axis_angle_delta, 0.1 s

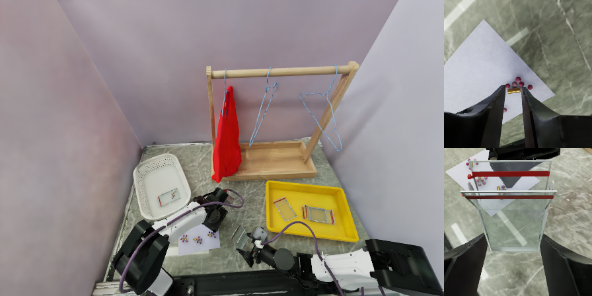R 137 5 101, 59 76 -25, 79 -61 1, 66. L 221 127 44, 18 -14 -97, -59 -80 0, 19. Camera -53 73 893, 66 -1 -75, -5 -100 -3

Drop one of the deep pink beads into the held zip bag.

right position: 0.0 0.4 0.8; rotation: 0.80 -0.60 -0.01 3.2; gripper: 5.4
left position: 0.1 -0.8 -0.9; rotation: 0.60 0.58 -0.55 1.7; gripper: 1.9
